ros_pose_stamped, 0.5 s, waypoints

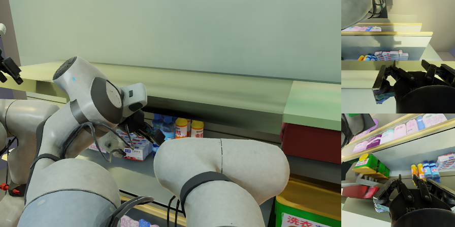R 163 -72 274, 66 -25 -71, 33 94 -3, 46. L 133 523 398, 47 0 -88, -3 100 -1, 88. Camera -440 -424 600, 84 43 -32, 46 -89 0
right_pose: {position: {x: 0.1625, y: -0.0721, z: 0.2739}, orientation: {x: 0.150, y: 0.913, z: -0.076, w: 0.373}}
right_gripper: {position: 0.0458}
left_pose: {position: {x: 0.1332, y: 0.5229, z: 0.3980}, orientation: {x: -0.016, y: 0.970, z: -0.003, w: 0.244}}
left_gripper: {position: 0.0879}

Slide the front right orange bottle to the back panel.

right_pose: {position: {x: 0.3102, y: -0.0714, z: 0.1952}, orientation: {x: 0.125, y: 0.807, z: -0.088, w: 0.570}}
